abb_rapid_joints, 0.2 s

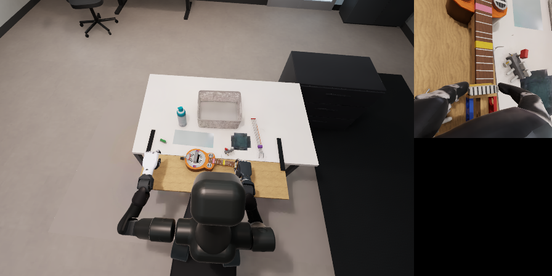R joints -17 -11 14 -33 -82 25 50, 432 -129 116, 44 44 -78, 89 -8 45, 33, tips -17 91 168, -16 147 178, -33 104 137, -39 104 115, -53 104 115. L joints -6 46 -1 -31 46 25 -21, 419 338 178, 51 -43 -75, 82 -2 57, 31, tips 42 107 148, 42 164 146, 50 116 106, 63 116 91, 86 113 82. Camera -88 29 1286, 52 3 -86, 8 -100 2
T_ROB_R: MoveAbsJ [-16.5,-10.6,13.7,-32.5,-81.9,25.0,50.1], vmax, fine, tool0;
T_ROB_R: g_MoveTo 33.2;
T_ROB_R: Set_thumb [-16.7,90.9,168.1];
T_ROB_R: Set_index [-15.9,147.5,177.8];
T_ROB_R: Set_middle [-33.4,104.4,136.7];
T_ROB_R: Set_ring [-38.9,104.2,115.3];
T_ROB_R: Set_little [-53.5,103.9,114.7];
T_ROB_L: MoveAbsJ [-6.2,45.9,-1.0,-31.3,46.3,24.7,-20.5], vmax, fine, tool0;
T_ROB_L: g_MoveTo 31.0;
T_ROB_L: Set_thumb [41.8,106.9,148.1];
T_ROB_L: Set_index [41.6,164.2,145.7];
T_ROB_L: Set_middle [49.9,116.3,106.3];
T_ROB_L: Set_ring [62.6,115.7,91.1];
T_ROB_L: Set_little [85.6,113.3,82.0];

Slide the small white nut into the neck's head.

T_ROB_R: MoveAbsJ [-13.7,-7.8,13.1,-33.4,-84.1,25.2,51.9], vmax, fine, tool0;
T_ROB_R: g_MoveTo 18.2;
T_ROB_R: Set_thumb [-16.7,90.8,168.1];
T_ROB_L: g_MoveTo 35.6;
T_ROB_L: Set_thumb [41.8,107.7,147.8];
T_ROB_L: Set_index [41.6,164.1,145.7];
